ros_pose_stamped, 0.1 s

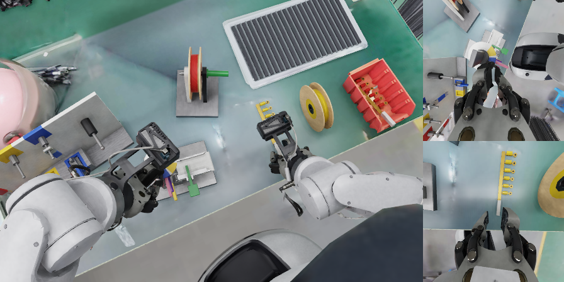R 271 -246 50, 50 -13 -86, -21 -98 3, 28. L 362 25 227, 3 -48 -88, -100 -6 0, 0. Camera 224 2 891, 20 -16 -97, -62 -78 0
right_pose: {position: {x: 0.2715, y: -0.2461, z: 0.0498}, orientation: {x: 0.958, y: -0.099, z: 0.264, w: 0.043}}
right_gripper: {position: 0.0278}
left_pose: {position: {x: 0.3623, y: 0.0254, z: 0.2273}, orientation: {x: 0.706, y: -0.663, z: 0.180, w: 0.168}}
left_gripper: {position: 0.0000}

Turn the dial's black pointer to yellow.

right_pose: {position: {x: 0.2615, y: -0.2536, z: 0.0454}, orientation: {x: 0.955, y: -0.141, z: 0.257, w: 0.047}}
right_gripper: {position: 0.0282}
left_pose: {position: {x: 0.3531, y: 0.0109, z: 0.2272}, orientation: {x: 0.705, y: -0.665, z: 0.180, w: 0.168}}
